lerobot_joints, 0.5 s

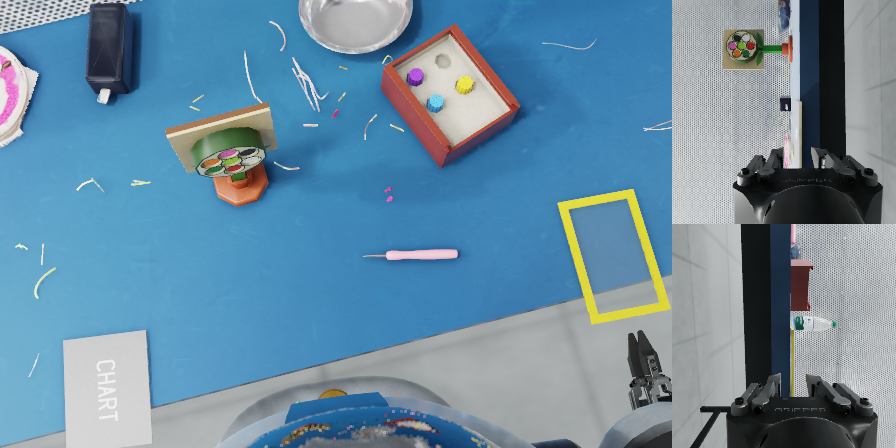R joints -121 68 40 70 -76 16 71, 139 -425 1, 100 6 0, 0 0 100, 30. L joints 131 -76 -26 -75 73 1 -77, 75 305 7, 100 -1 -1, -1 0 -100, 34. Camera 80 2 1021, 27 -4 -96, -13 -99 0
{"right_j1.pos": -121.3, "right_j2.pos": 67.8, "right_j3.pos": 39.5, "right_j4.pos": 70.2, "right_j5.pos": -76.1, "right_j6.pos": 16.2, "right_j7.pos": 71.3, "right_grip.pos": 29, "left_j1.pos": 130.7, "left_j2.pos": -76.4, "left_j3.pos": -25.9, "left_j4.pos": -75.2, "left_j5.pos": 73.5, "left_j6.pos": 1.5, "left_j7.pos": -77.1, "left_grip.pos": 33}

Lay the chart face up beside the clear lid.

{"right_j1.pos": -121.3, "right_j2.pos": 67.8, "right_j3.pos": 39.5, "right_j4.pos": 70.2, "right_j5.pos": -76.1, "right_j6.pos": 16.2, "right_j7.pos": 71.3, "right_grip.pos": 29, "left_j1.pos": 129.6, "left_j2.pos": -75.2, "left_j3.pos": -23.8, "left_j4.pos": -73.7, "left_j5.pos": 71.8, "left_j6.pos": 2.4, "left_j7.pos": -78.0, "left_grip.pos": 31}
